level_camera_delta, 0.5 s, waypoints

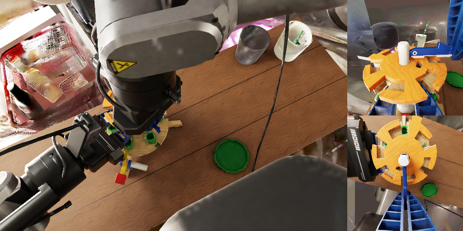R -37 519 183, 0 100 -3, 70 2 71, 5. L -85 587 233, 70 17 69, 70 0 -71, 24. Camera 878, 0 93 36, 100 0 0

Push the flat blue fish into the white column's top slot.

R496501504500500499495 L500500500499499500476
